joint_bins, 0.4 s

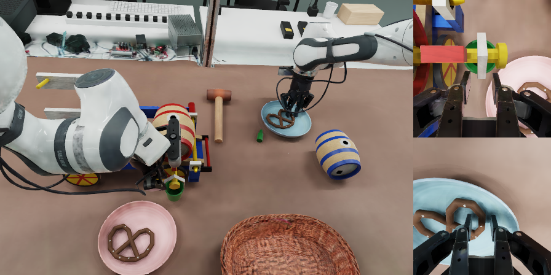R joints 15 54 1 -73 3 114 8, 651 -311 18, -25 -1 -97, 13 -99 -2, 29. L joints -57 -4 8 -157 -41 164 78, 286 202 115, 1 -30 -95, -100 -2 -1, 28. Camera -107 182 745, 65 -14 -75, -9 -99 10

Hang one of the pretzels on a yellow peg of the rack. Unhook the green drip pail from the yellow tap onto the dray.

128 128 128 128 128 128 128 86 128 128 129 128 128 128 128 84
